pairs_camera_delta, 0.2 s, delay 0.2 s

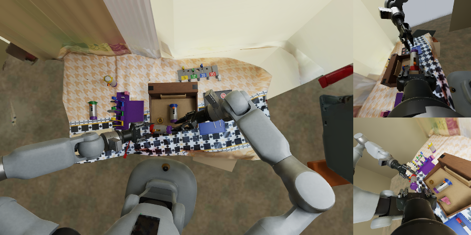R -9 40 883, -79 31 53, 27 -60 75, 49. L -110 52 935, 73 -19 65, 4 97 23, 46. Camera 1082, 0 -11 -99

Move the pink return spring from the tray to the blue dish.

R: position x=+4 y=-2 z=+9 rotation rx=+2.4 ry=+0.8 rz=-1.5 grip=-17 | L: position x=-3 y=+3 z=+6 rotation rx=-0.5 ry=-1.1 rz=+3.4 grip=-46
